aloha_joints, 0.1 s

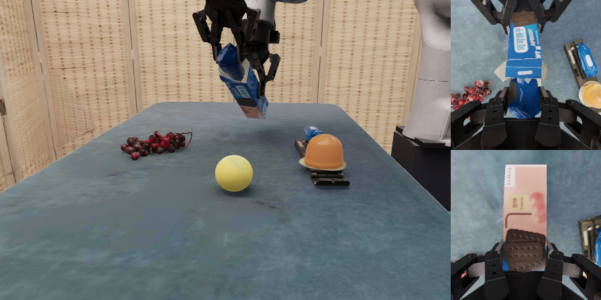R joints 3 1 -1 -147 28 151 39, 462 -208 121, 8 23 -97, -96 28 -1, 47. L joints -14 14 -18 -114 -9 130 38, 500 -94 210, -6 -18 -98, -95 32 0, 37. Camera 447 668 241, 8 -95 -29, -100 -8 -1
[-0.251, 0.244, -0.311, -1.993, -0.151, 2.262, 0.655, 0.44, 0.052, 0.024, -0.011, -2.569, 0.492, 2.628, 0.688, 0.55]

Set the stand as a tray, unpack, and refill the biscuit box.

[-0.261, 0.254, -0.313, -1.996, -0.141, 2.278, 0.640, 0.30, 0.054, 0.025, -0.010, -2.572, 0.484, 2.637, 0.693, 0.36]
